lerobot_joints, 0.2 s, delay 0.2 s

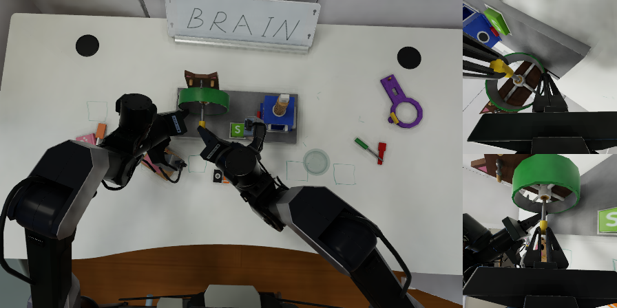R joints 48 139 -61 -61 -8 66, 392 79 83, 70 61 -38, -1 -52 -85, 14. L joints -18 129 -52 -40 -16 145, 442 130 51, 57 -50 -65, 3 80 -60, 3. Camera 195 14 951, 17 1 -99, 3 -100 0
{"right_j1.pos": 48.3, "right_j2.pos": 139.5, "right_j3.pos": -61.5, "right_j4.pos": -61.0, "right_j5.pos": -8.4, "right_j6.pos": 65.9, "right_grip.pos": 14, "left_j1.pos": -18.3, "left_j2.pos": 129.1, "left_j3.pos": -52.1, "left_j4.pos": -39.7, "left_j5.pos": -16.0, "left_j6.pos": 145.0, "left_grip.pos": 3}

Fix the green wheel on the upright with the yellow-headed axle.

{"right_j1.pos": 48.6, "right_j2.pos": 139.5, "right_j3.pos": -61.6, "right_j4.pos": -61.2, "right_j5.pos": -9.3, "right_j6.pos": 65.8, "right_grip.pos": 0, "left_j1.pos": -18.0, "left_j2.pos": 128.9, "left_j3.pos": -52.3, "left_j4.pos": -39.9, "left_j5.pos": -15.7, "left_j6.pos": 144.9, "left_grip.pos": 0}
